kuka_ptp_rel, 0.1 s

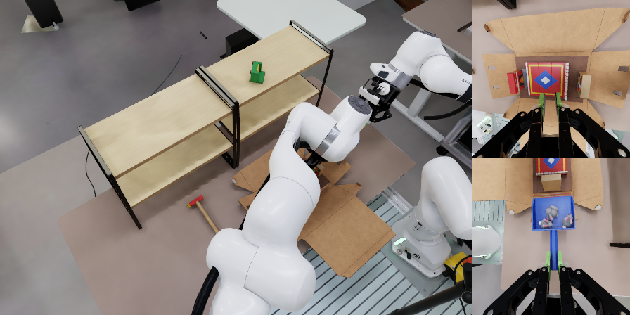R joints 61 -77 -67 -140 -36 99 -68, 375 -445 149, -2 54 -84, 100 3 0, 15. L joints -39 28 -29 -83 26 101 -75, 353 -158 138, 16 17 -97, 5 -99 -17, 24. Camera 9 392 1150, 44 -32 -84, -60 -80 0

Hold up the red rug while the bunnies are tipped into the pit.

R: GRIP(0.0)
L: PTP_REL {A1 -4.71, A2 0.91, A3 4.24, A4 1.65, A5 -0.22, A6 -0.86, A7 0.14}
L: GRIP(23.8)
